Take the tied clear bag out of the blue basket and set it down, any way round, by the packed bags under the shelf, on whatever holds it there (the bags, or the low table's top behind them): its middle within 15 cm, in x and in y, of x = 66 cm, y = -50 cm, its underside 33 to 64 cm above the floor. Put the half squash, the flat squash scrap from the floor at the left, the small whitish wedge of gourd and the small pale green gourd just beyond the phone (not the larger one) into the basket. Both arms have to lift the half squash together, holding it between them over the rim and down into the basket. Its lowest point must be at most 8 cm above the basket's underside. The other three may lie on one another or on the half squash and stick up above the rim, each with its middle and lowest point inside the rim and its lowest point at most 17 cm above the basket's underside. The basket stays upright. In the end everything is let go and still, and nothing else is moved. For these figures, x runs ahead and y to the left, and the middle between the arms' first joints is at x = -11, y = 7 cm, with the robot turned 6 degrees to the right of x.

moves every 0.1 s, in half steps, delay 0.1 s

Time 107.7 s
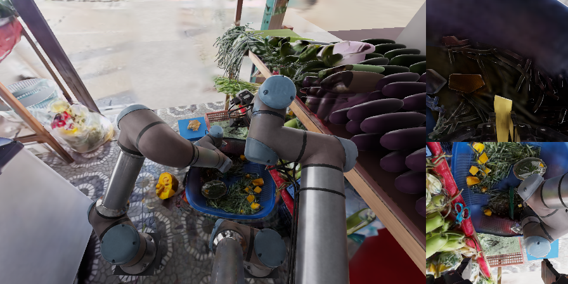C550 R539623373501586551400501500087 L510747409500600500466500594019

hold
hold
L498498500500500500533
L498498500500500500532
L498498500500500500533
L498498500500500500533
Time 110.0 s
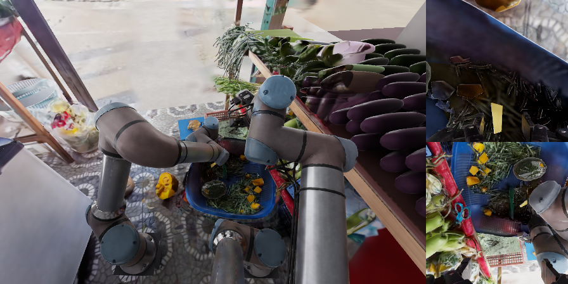C550 R539623373501586551400501500087 L505732410501600499469501595052

L390414502497518492500
L384416503497518490500
L380416501497520490500
L368410502495522490500
L356402503495524488500
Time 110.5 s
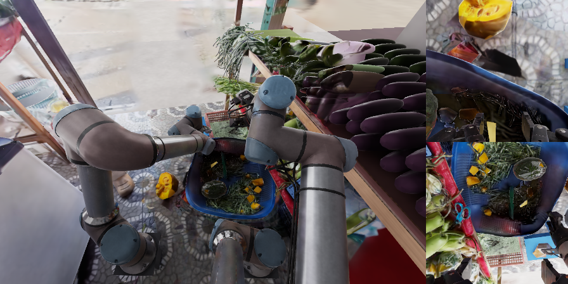C550 R539623373501586551400501500087 L485715410507600497480504598052

L350398504495524488500
L384420503497518490500
L382418505497518490500
L380416503497520490500
L368408504497522490500
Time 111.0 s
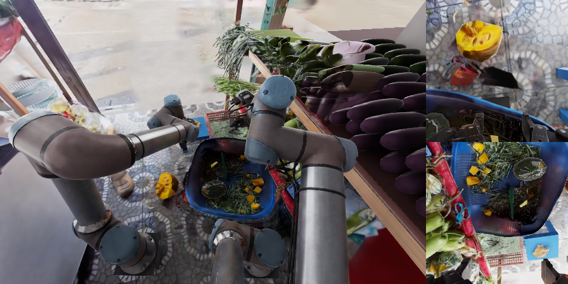C550 R539623373501586551400501500087 L466703411511599494490507599052

L356400505497524488500
L350394506497524488500
L384418505497518490500
L382418503497518490500
L380416503497520490500
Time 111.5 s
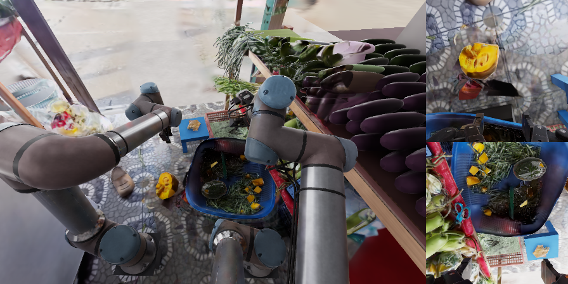C550 R539623373501586551400501500087 L444688412516598490503509600052

L368408504497522488500
L356400505497524488500
L350394504495524488500
L384418503497518490500
L382420503495518490500
